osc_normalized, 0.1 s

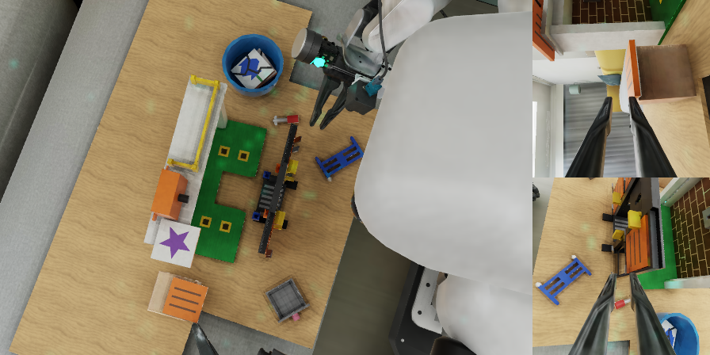R 209 -114 150, 19 73 -66, 93 8 35, 12. L 267 216 91, 73 -67 -9, -6 7 -100, 16. Camera 202 130 955, 6 -17 -98, -94 -34 0

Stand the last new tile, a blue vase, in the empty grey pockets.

[0.000, 0.000, 0.000, 0.000, 0.000, 0.000, 0.41, 0.001, 0.002, -0.019, -0.012, -0.020, 0.009, 0.17]
